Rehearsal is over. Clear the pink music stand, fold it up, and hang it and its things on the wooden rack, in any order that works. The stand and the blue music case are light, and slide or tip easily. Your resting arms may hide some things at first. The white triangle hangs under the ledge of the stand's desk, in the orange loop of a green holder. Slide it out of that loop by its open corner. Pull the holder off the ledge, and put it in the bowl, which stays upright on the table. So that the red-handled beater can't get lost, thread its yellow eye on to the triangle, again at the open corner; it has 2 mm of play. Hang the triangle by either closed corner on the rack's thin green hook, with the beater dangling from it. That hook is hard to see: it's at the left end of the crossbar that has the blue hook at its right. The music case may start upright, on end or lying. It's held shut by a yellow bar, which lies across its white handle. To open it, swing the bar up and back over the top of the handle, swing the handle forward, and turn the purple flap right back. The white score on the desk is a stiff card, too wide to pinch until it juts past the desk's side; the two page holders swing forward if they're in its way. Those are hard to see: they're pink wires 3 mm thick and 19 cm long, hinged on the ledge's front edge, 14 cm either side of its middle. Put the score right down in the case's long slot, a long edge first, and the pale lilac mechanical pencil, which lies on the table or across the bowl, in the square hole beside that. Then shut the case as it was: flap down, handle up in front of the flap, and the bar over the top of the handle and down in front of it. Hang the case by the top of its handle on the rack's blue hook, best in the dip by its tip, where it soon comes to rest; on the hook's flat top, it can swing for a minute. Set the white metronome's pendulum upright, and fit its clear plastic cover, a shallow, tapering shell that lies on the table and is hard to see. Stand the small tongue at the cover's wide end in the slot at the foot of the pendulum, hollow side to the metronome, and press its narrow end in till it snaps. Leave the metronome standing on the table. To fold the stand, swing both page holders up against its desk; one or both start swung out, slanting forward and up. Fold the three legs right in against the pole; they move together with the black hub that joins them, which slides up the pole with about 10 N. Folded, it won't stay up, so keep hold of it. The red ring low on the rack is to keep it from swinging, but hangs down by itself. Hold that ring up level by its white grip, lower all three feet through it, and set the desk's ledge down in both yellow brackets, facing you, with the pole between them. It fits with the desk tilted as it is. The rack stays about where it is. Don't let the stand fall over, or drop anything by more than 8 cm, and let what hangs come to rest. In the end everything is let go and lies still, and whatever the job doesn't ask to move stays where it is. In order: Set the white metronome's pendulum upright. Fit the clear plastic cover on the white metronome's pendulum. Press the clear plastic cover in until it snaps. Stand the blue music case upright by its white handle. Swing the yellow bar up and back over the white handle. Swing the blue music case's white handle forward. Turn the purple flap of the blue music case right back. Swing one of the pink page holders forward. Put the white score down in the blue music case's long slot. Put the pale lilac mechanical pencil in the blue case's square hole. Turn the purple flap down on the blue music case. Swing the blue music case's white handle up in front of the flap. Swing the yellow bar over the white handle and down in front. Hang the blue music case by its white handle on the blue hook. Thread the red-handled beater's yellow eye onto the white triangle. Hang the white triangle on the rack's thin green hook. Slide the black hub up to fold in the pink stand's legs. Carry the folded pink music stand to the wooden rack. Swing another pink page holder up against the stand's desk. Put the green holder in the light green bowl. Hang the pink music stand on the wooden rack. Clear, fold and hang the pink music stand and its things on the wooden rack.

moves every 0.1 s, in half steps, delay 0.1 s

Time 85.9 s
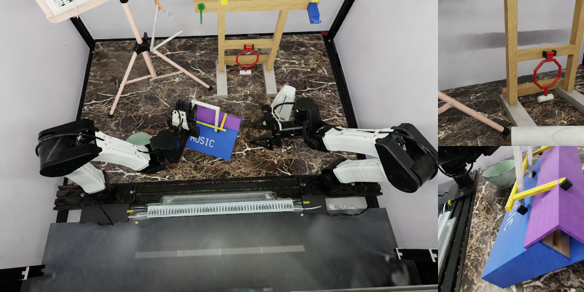C567 R525688340404527502512537592074 L477668360532498595595498468011

R485514505456520517500
R488500507470516514500
R487494509474516514500
R489488510479516515500
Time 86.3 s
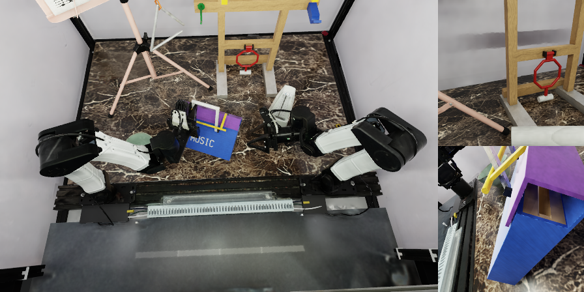C567 R524695340403525504518558579074 L477668360532498595595498468011

R490500505476514511500
R493500503480512509500
R493494507485512509500
R493492507486512510500
